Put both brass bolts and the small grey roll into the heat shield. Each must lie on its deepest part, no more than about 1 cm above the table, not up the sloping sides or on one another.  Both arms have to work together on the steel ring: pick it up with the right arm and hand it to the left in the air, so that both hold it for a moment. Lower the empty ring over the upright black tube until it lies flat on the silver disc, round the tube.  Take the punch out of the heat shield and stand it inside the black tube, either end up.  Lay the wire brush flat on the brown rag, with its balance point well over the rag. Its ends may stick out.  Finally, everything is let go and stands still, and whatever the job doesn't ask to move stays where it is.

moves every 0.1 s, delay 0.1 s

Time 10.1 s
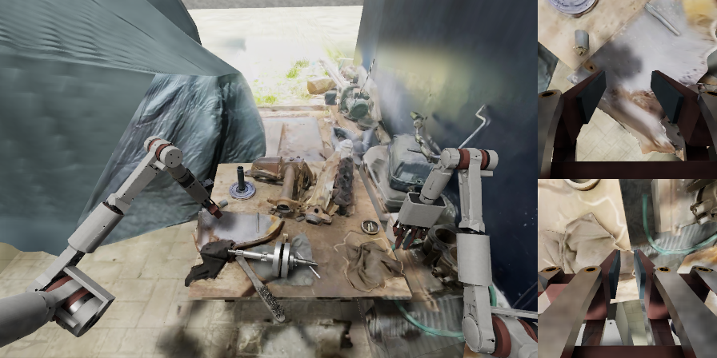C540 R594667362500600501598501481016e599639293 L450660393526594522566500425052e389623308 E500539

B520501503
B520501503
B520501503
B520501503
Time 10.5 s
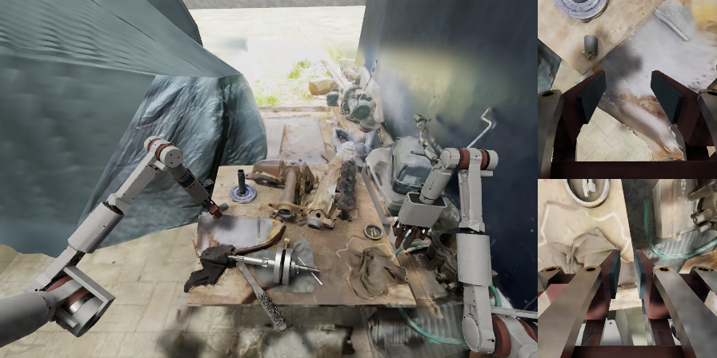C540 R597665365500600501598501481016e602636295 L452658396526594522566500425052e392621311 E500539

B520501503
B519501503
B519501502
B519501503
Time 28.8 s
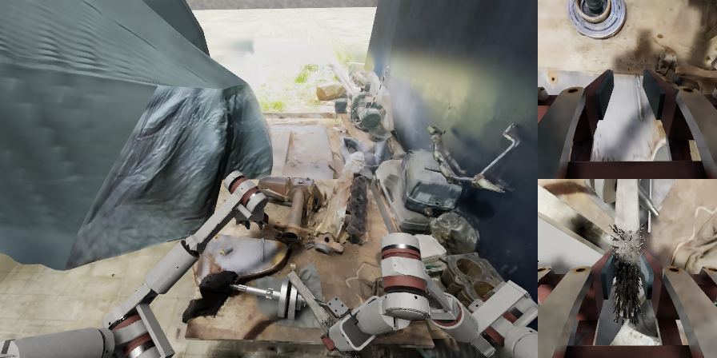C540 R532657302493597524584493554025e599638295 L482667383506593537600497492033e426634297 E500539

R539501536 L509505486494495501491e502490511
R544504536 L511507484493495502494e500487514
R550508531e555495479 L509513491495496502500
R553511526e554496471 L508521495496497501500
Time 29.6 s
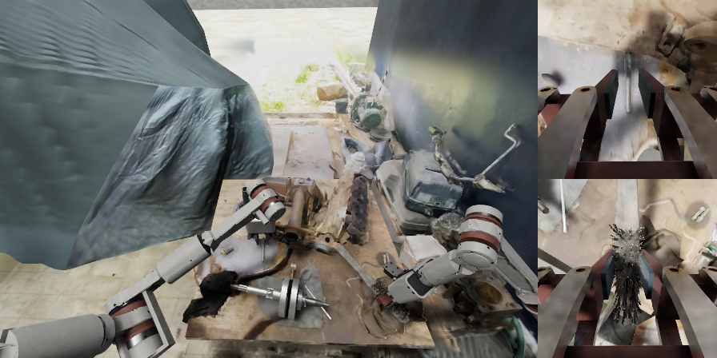C540 R568665325492596528584491553025e644632278 L489679377500597526600499502024e426629302 E500539

R534528497503501499490e532497448 L500514504
R522529493503501499490e519501455 L500512503e492496506
R510523492 L500509502e491495507
R506517492 L498507502
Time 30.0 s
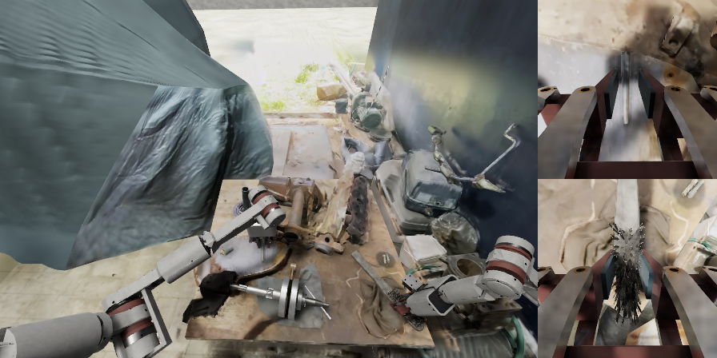C540 R580676324493594533585488552025e657630259 L489685379501597526600499501024e425629303 E500539

R502511495 L499504502
R500508497 L500504501
R501504498e497504492 L500502500
Re497504494
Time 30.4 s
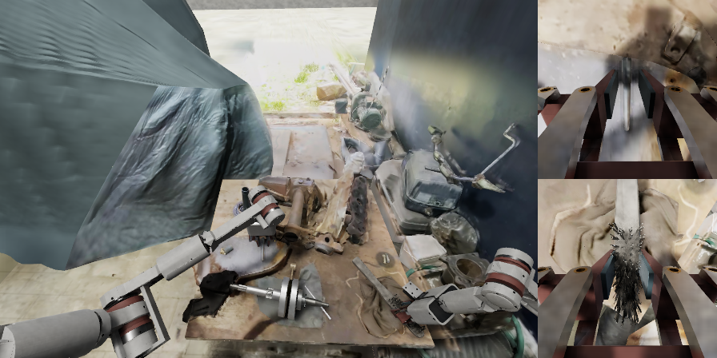C540 R581680323493594533585488552025e658630254 L489686380500596527600499502024e424628304 E500539

hold
hold
hold
hold
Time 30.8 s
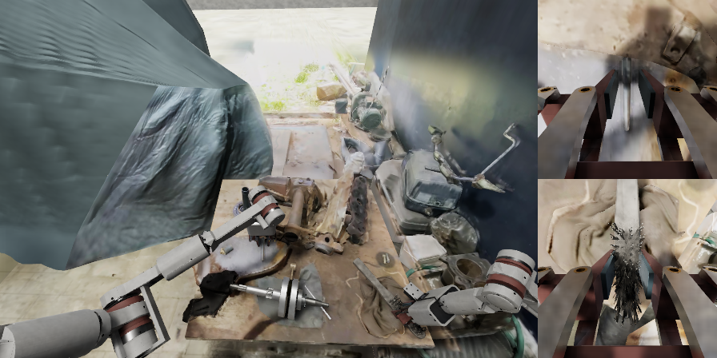C540 R581680323493594533585488552025e658631253 L489686381500596527600499502024e424628304 E500539

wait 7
R500500500500500500521 L500500500500500500476
R500500500500500500521 L500500500500500500476
R500500500500500500518 L500499500500500500486
L500500500500500500492
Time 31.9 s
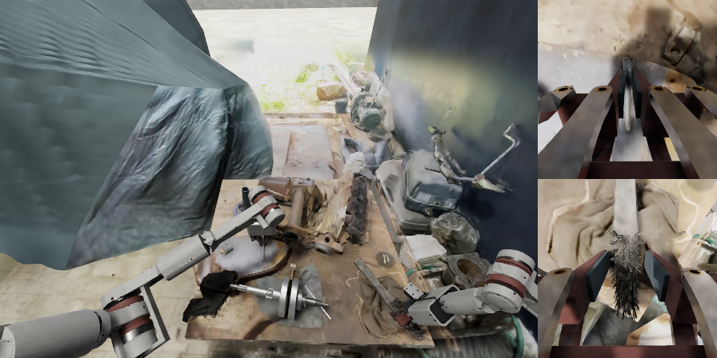C540 R581681323493594533585488552042e658631253 L489685381500596527600499502008e424628304 E500539

L501500500500500500492
L500500500500500500492
hold
R499496501 L500496499
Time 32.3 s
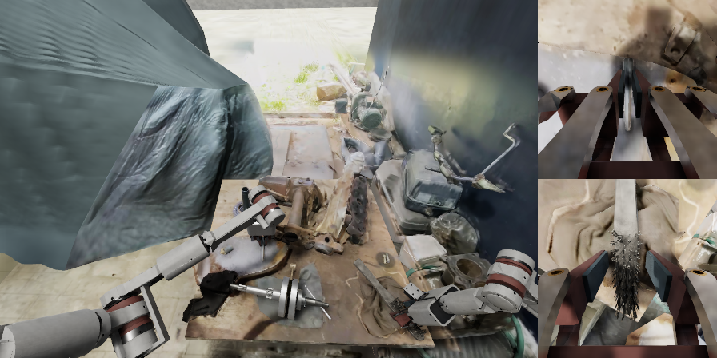C540 R581681323493594533585488552043e657631253 L489685381500596527600499502008e424628304 E500539

R499494502 L500492498
R498488503499500500500 L499485498
R498483504497501500500 L498478497
R496477508493504500500 L498470497502501499492
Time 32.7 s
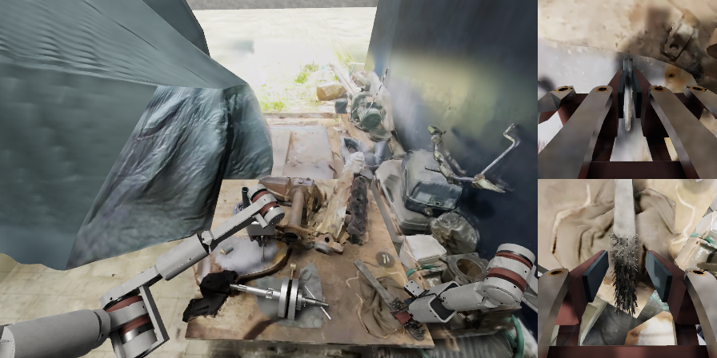C540 R581677323494595531585488552043e655632258 L488683379500597526600500501008e423628304 E500539

R496472510490506500500e470508542 L498463498505502497492e487497506
R496469520486508501500e464504553 L497460501513506493492e470510497
R498470527483511502500 L497458503520510490492
R502477538489520502500 L494461501524512488492
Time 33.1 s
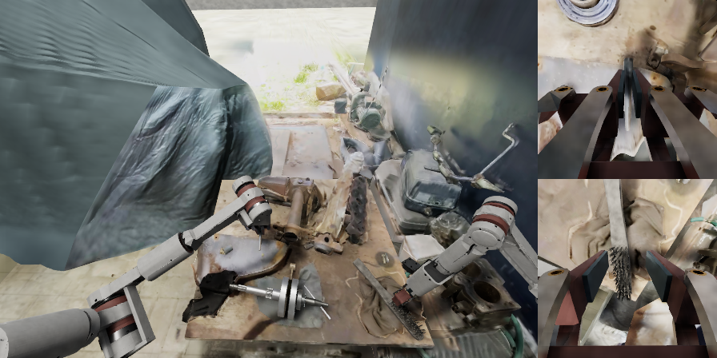C540 R581667328497599513590497544043e644633275 L487666379509591539600492494008e414630303 E500539

R507487544495527501500 L494460502527514487492
R510494543497527500492 L491463506528515487492e447532455
R511497542497526500492 L488468511528514487492e448530446
R510502541497524500491 L487472518529514485492
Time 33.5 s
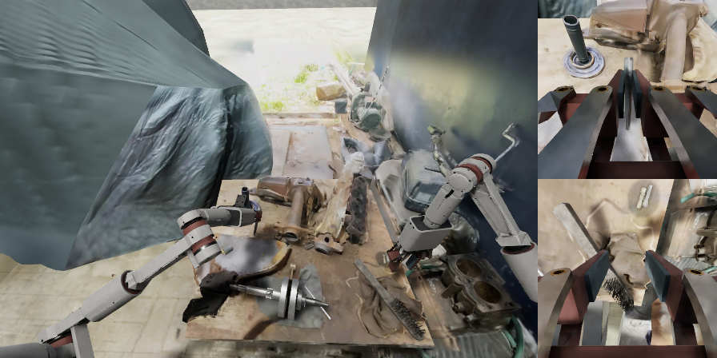C540 R584662345499600505600501508039e635630290 L486647382538563568592481467008e391641290 E500539

R509506539497521500500 L483476526530515485492
R506512531498513500500 L481484531529515486492
R504517523499506500500e488501506 L482490533528514486492
R503517516e490503502 L480494537527513487492
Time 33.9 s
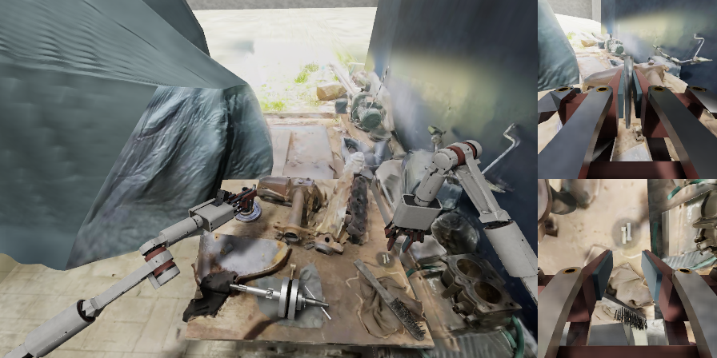C540 R588665361500600502598500482033e630627297 L481635394565516574576484437008e369643275 E500539

R500516510 L482495538526512488492
R500511506 L484495537521510490492
R500507503 L485493537517508492492
R500504502 L490495532510505495492
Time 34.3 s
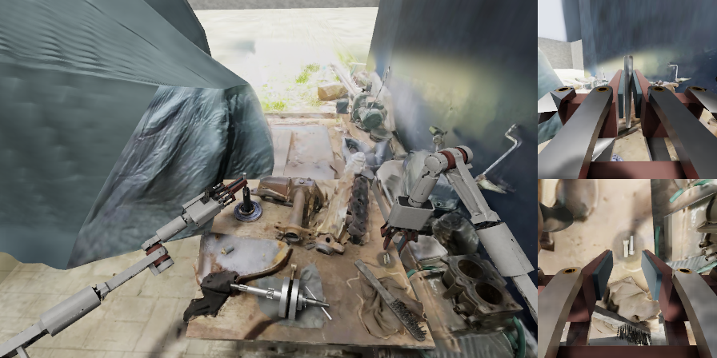C540 R588671365499600502598501480033e627628297 L474635408577480560561497421008e369640281 E500539

L492505528
L497502516
L499504508
L500502504
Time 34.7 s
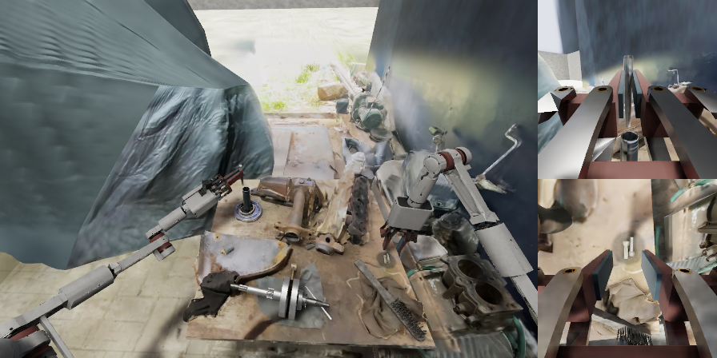C540 R588672365500600501598501480033e627628296 L471636417578475557559500419008e374635291 E500539

hold
hold
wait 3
R500501500 L502500500
R500503500 L503501500
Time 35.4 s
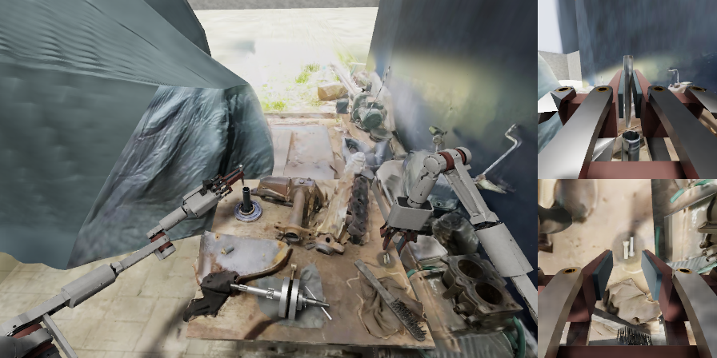C540 R588672365500600501598501480033e627628296 L471636418578475557559500419008e376635292 E500539

R500506499 L505504500
R501509499 L506506501
R501513499499501500500 L504511501
R501516499 L501515500
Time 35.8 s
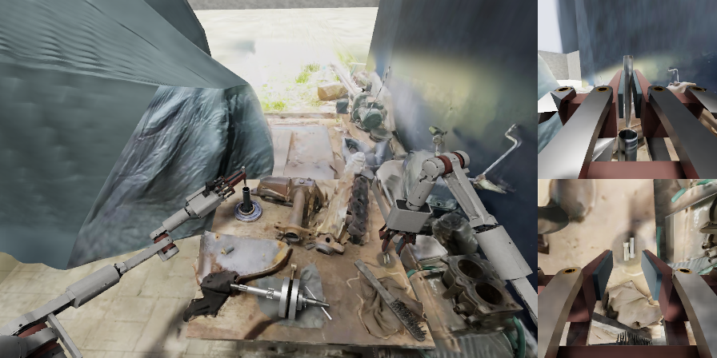C540 R588675365499600501598501480033e627629295 L473638418578475557559500419008e378635293 E500539

R501518499 L501518500
R501519498 L501519500
R501516498 L500519501
R501514499 L500517501
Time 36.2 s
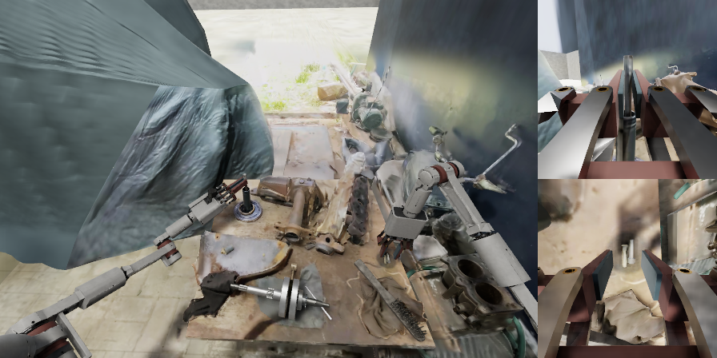C540 R589682365499600501598501479033e627632293 L473646417578475557559500419008e382636294 E500539

R501511499 L500514501
R500508499 L500511500
R500505500 L500507500
R500504500 L500504500
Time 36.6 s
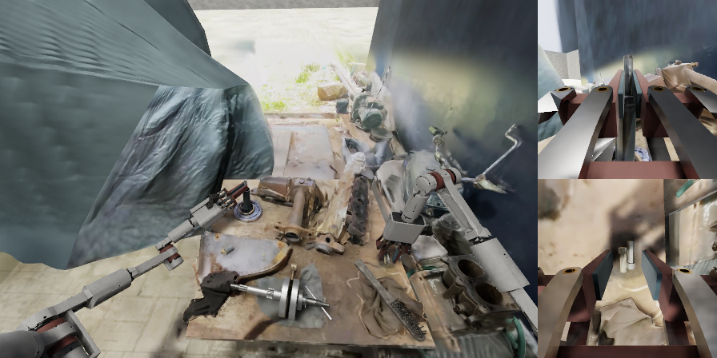C540 R589687365499600501598501479033e627633291 L473652418578475557559500419008e385636295 E500539

R500502499
hold
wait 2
R500501500499500500495 L500499501500500500520
R500501500499500500495 L500499500500500500520
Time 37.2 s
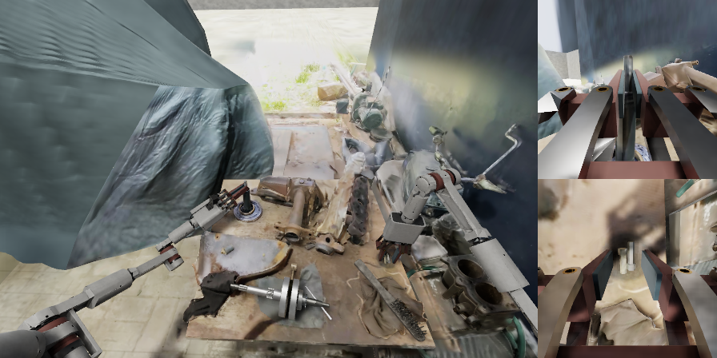C540 R589687365499600501598501479033e627633291 L473653418578475557559500419009e386636295 E500539

R500500500500500500494 L500500500500500500517
R500500499500500500494 L500501500500500500505
R500501499500500500494
R500501500500500500494
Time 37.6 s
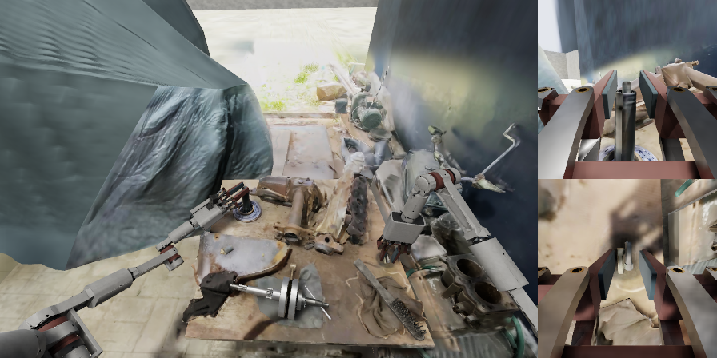C540 R589687365500600501598501479027e627633291 L473653418578475557559500419026e386636296 E500539

R500501500500500500494
R500501499500500500494
R500501499500500500494
R500501499500500500494
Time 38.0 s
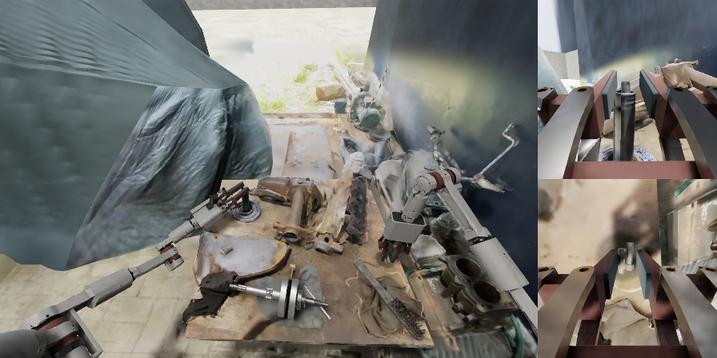C540 R590687366500600501598500479021e627633291 L473653418578475557559500419026e386636296 E500539

R499501499500500500494
R499501500500500500494
R500501499499500500494
R499501499499500500495
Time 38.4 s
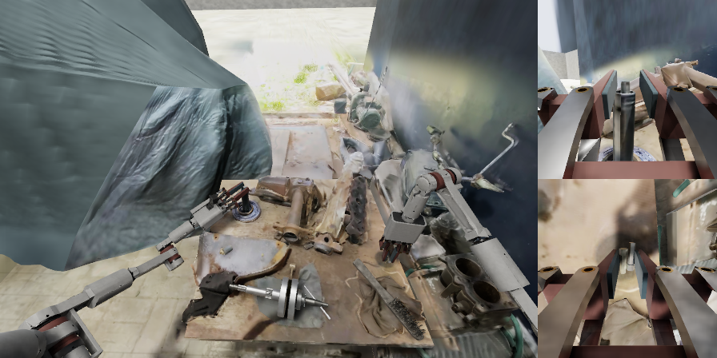C540 R590687366500600501598500479018e627633291 L473653418578475557559500419026e386636296 E500539

R499501500500500500495
R499495499500500500507 L497499499
R499489499 L495498496
R500478500 L489497492
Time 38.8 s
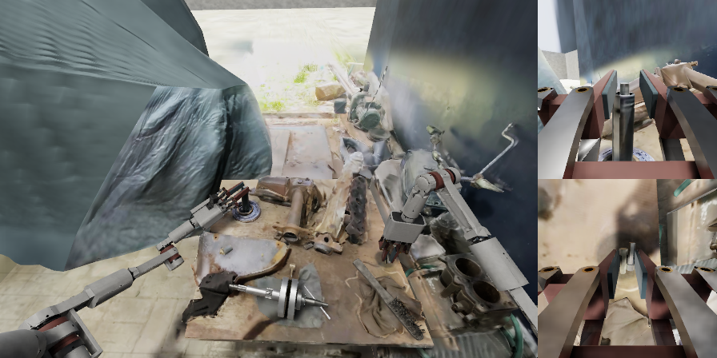C540 R589686365500600500598500480017e627632292 L474651417578474557559500419026e385636295 E500539

R500467501 L484496489
R495455503 L478494486497501505500
R492448503 L475490484495503509500
R474452504502495500500 L472487484494505512500
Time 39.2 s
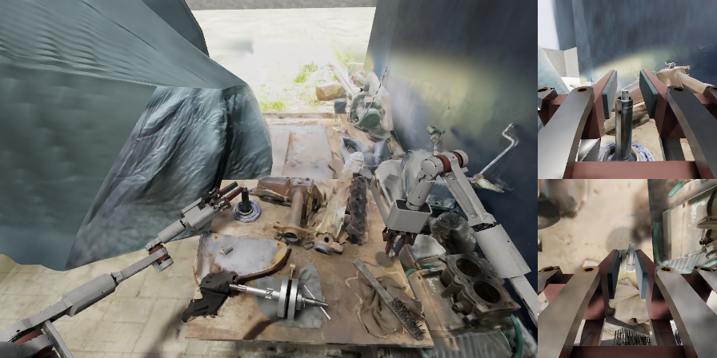C540 R588671364500600499598500480017e626628297 L467648413580479556558500418026e373635290 E500539

R456459506503491501500 L471487486492506514500
R445475507504488501500e461496520 L476489488494505511500
R438488507504485501500e456501515 L480489491496503509500
R435495505504483502500 L487492495497502505500
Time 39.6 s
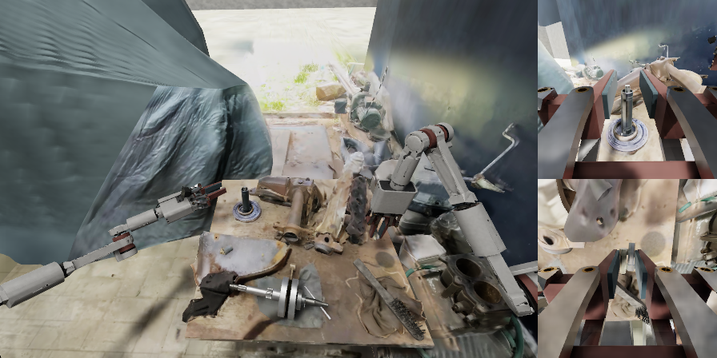C540 R570657367499600504600501494017e614624307 L455644407585499552552501415026e350623288 E500539

R437496504504482501500 L491495497499501503500
R438495504504482501500 L496498498
R437495505504481501500e458497507
R437495505504481501500e455497505
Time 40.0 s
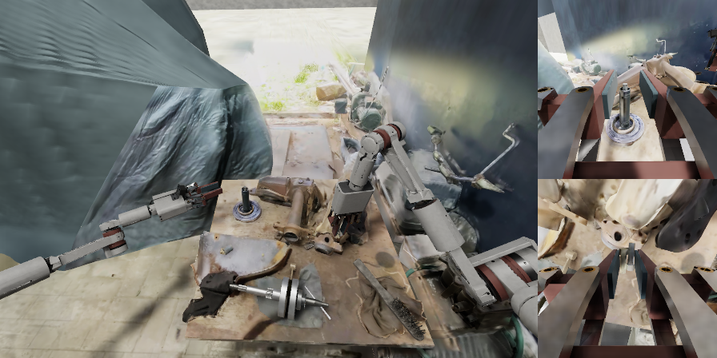C540 R543655369496599509598502522017e598622311 L453642405586503550550501413026e345618288 E500539

R434495504504481502500
R436495504505481502500 Le503505497
R438495504504482501500 Le503505497
R436496504504483501500e454489501
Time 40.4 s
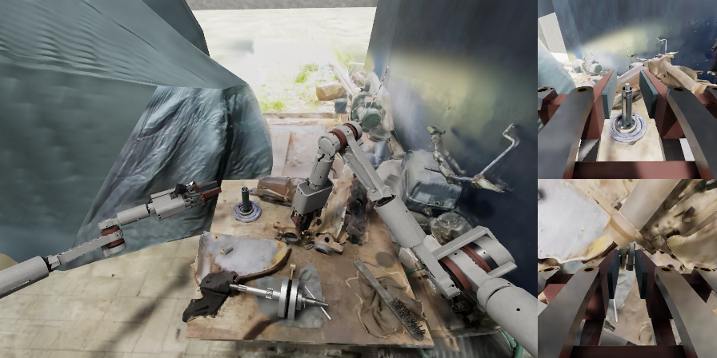C540 R516654371490599514587502549017e581619314 L452641406586503551551502414026e345618288 E500539

R437495504504485501500e452489498
R440507503502488501500
R442519503502490501500
R462537501501494500500
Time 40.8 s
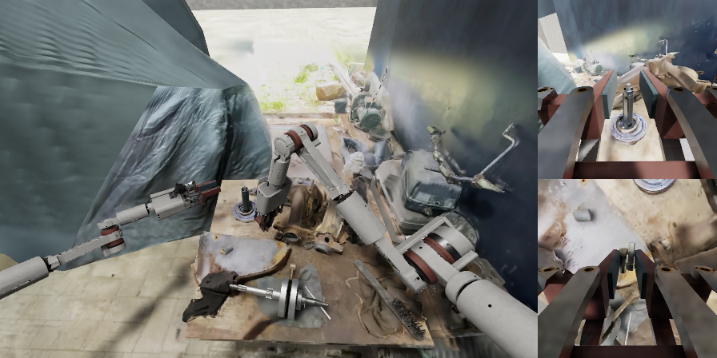C540 R489655374485597517575501566017e564615313 L452641406586503551551502414026e345619288 E500539

R479553499
R493552499e493519482
R499548497e496519483
R499536497
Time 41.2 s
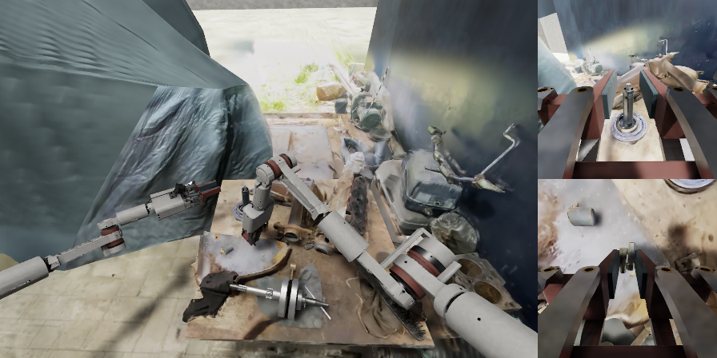C540 R481675374485597517573499569017e558619308 L452641406586503551551502414026e345619288 E500539

R501526498
R501517499
R501510499
R500505499500501500514
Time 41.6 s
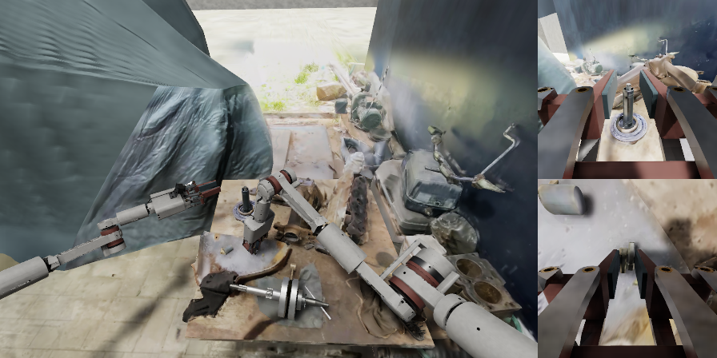C540 R481685374484597516573500569017e558622305 L452641406586503551551502414026e345619288 E500539

R500502499500501500513
R500500500500500500509
hold
hold
